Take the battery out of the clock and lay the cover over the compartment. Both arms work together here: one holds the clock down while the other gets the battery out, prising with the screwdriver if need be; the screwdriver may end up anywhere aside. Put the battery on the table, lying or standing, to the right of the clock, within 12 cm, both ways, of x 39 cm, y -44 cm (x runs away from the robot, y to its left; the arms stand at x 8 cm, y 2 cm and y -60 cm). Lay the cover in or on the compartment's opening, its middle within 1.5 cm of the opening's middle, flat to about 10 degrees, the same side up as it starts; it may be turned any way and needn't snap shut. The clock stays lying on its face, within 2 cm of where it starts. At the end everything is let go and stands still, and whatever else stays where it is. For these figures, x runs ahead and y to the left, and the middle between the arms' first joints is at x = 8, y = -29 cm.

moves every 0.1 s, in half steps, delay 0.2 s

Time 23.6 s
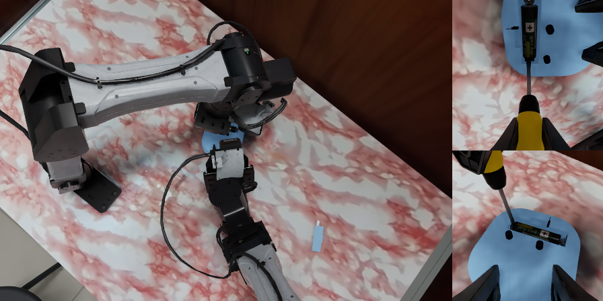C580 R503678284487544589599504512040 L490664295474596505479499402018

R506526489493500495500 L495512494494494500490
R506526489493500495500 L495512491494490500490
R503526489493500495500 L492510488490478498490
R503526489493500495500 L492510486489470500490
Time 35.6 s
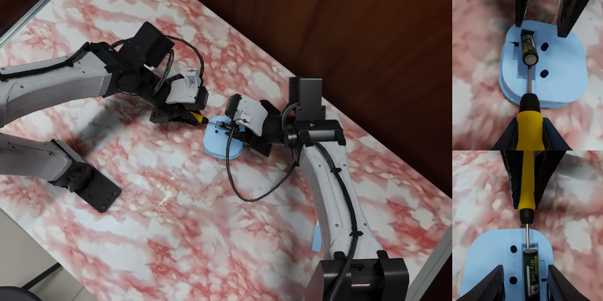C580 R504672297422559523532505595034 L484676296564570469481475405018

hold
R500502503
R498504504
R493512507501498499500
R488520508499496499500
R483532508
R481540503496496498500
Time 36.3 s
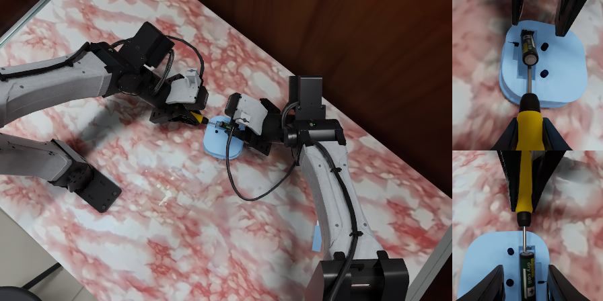C580 R503671298422558523531503595034 L484676296564570469481475405018

R484540501
R490534501
R494526500
R499524499
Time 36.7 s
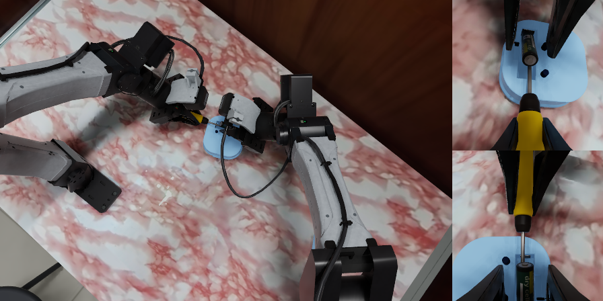C580 R500675299422558522529503596034 L484676296564571469481475405018

R499522496
R500522494
R500520494
R500520494494500500500
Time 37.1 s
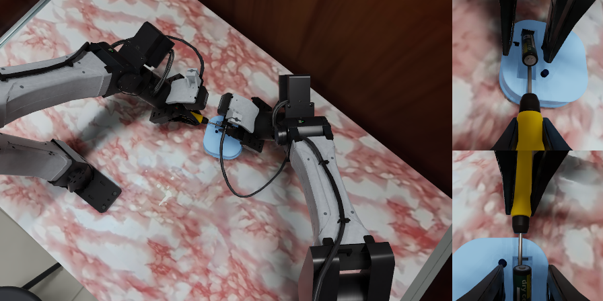C580 R500675299422558522529502596034 L484676296564571469481475405018

R500520494494500500500
R500520494494500500500
R500516494
R499510496
R500506497
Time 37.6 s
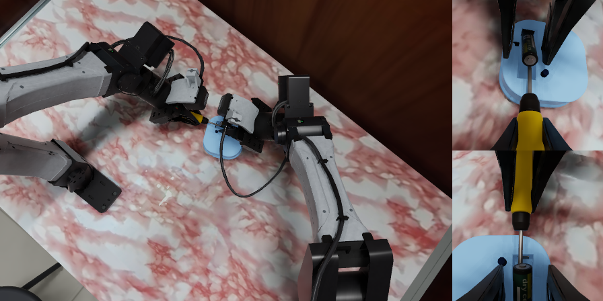C580 R500677299422558521529503596034 L484676296564571469481475405018

R500506497
R500504497
R500504497
hold
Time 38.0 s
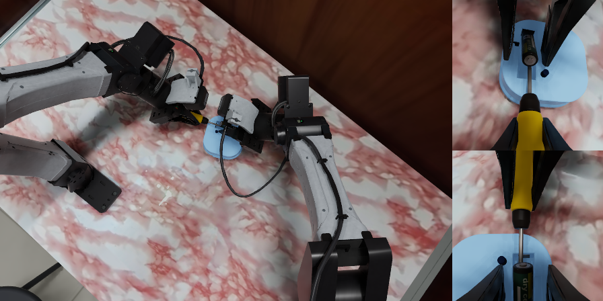C580 R500678299422558521529504596034 L484676296564571469481475405018

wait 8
R499502496
R500502494
R500500494
R499500496
R500500497500502497467
R500500497500502497467
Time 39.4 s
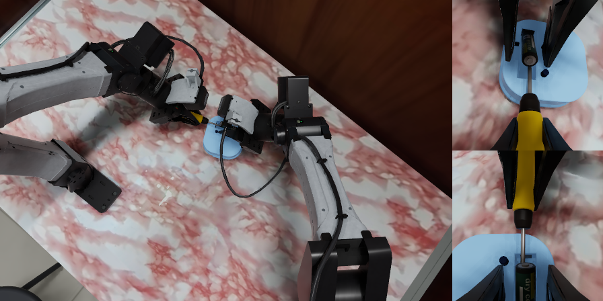C580 R500678299421558521528505596034 L484676296564571469481475405018

R503500497499502496489
R503500497499502496488
R503500497499502496488
hold
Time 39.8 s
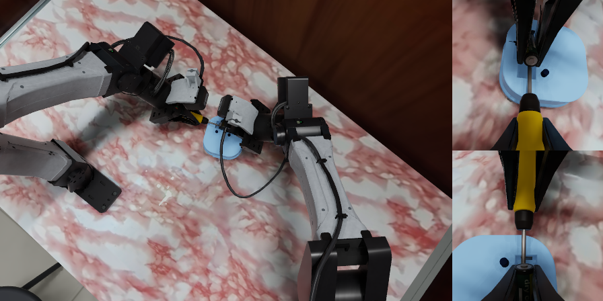C580 R499678299421557521528504596013 L484676296564571469481475405018

hold
hold
hold
hold
hold
